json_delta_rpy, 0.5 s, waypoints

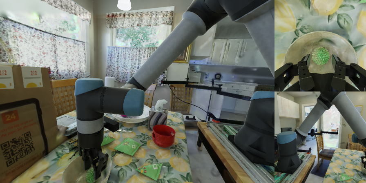R 604 168 52, 0 0 -100, -90 44 0, 48. Camera 426 452 395, 15 -97 -21, -98 -16 7

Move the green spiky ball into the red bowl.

{"arm": {"position": {"x": -1.2, "y": -0.2, "z": -16.0}, "rotation": {"roll": 0.1, "pitch": 0.2, "yaw": 0.0}, "grip": 0.56}}
